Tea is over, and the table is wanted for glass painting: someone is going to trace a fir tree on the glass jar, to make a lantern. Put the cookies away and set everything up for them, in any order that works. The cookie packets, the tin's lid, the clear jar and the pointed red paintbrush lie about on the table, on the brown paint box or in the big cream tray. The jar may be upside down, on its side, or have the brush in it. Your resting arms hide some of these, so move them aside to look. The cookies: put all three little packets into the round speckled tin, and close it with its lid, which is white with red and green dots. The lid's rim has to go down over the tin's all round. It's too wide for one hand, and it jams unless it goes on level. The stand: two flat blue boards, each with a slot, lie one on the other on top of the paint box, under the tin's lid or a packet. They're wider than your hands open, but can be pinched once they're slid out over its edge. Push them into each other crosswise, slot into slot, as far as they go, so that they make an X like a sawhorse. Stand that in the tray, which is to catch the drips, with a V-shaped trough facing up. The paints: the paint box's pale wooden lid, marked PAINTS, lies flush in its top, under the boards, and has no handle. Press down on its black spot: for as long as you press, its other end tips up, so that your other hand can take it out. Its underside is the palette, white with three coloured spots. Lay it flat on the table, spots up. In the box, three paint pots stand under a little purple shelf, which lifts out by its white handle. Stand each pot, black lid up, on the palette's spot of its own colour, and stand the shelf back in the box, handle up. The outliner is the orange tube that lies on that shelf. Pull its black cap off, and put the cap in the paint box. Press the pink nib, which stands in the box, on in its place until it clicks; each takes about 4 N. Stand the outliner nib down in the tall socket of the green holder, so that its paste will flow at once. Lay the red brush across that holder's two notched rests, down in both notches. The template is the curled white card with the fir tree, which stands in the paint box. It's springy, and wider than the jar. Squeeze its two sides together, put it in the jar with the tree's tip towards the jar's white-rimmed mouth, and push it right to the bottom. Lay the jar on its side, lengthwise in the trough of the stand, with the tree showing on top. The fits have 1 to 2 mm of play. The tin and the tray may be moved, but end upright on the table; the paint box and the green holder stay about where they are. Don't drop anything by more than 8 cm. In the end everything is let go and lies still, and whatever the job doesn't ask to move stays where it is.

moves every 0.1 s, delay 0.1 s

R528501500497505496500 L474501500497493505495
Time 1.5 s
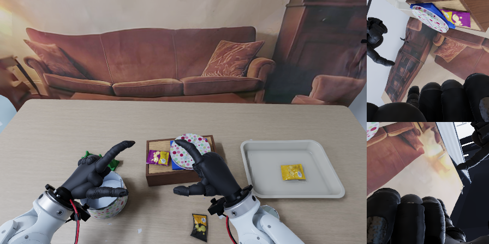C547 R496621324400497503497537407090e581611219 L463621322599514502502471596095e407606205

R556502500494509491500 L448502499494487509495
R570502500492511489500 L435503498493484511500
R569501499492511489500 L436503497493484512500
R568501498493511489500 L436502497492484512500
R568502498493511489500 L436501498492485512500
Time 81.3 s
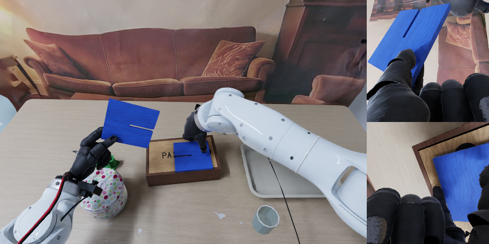C547 R516647365514596476549473417060e578583286 L453605341568433530487529595005e393600221

R501502474
R501503480
R500503485
R498483493498500502470
R495463498497499504470
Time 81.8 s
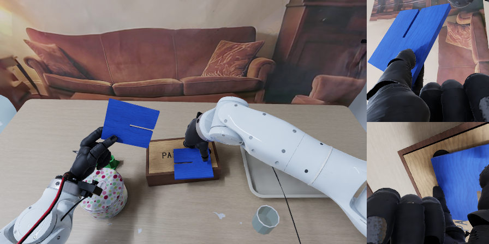C547 R516645355513596474549471418044e585584282 L453605341568433530487529595005e393600221

R484444491491499519488
R474439476484498532500
R476446472481501537500
R477455472480502537500
R481468474480505536500
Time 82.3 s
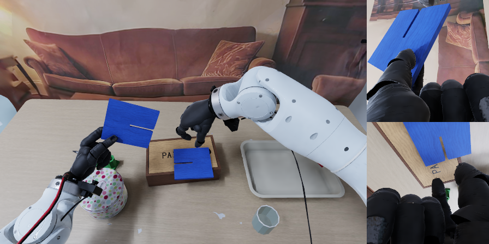C547 R505620346472583452562478425029e590582279 L453605341568433530487529595005e393600221

R484476477479508535500
R489486480477511534500
R492490484477512534500
R498496489476515531500
R501498493474517530500
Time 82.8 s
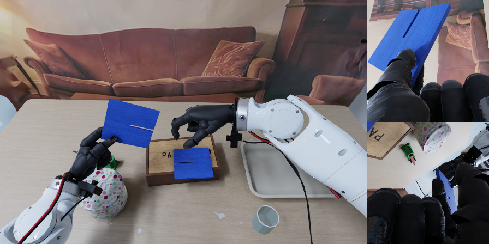C547 R498608336425526440560488421029e595591267 L453605341568433530487529595005e393600221

R504501496473519528500
R506503498473520526500
R511505500472521523500
R513507502471522521500
R516510502469523518500
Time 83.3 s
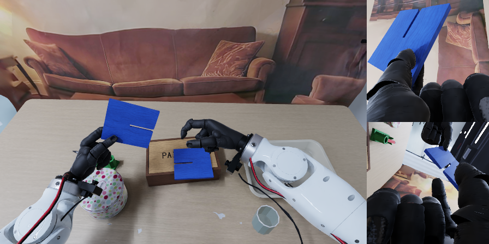C547 R501608337411463475537470412029e596600249 L453605341568433530487529595005e393600221

R517511501468523516500
R518513499468523512500
R518514496467523510500
R519518492466522508500
R519522489465521506500
